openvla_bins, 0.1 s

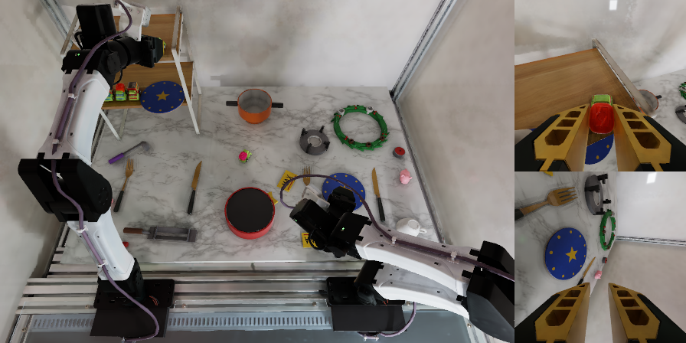R 232 66 792, 39 -48 78, 20 -78 -59, 21. L -271 -334 754, 28 -53 80, 95 28 -15, 24. Camera 850, 1 -50 -86

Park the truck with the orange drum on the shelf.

128 128 128 128 128 128 59 128 128 128 128 128 128 51
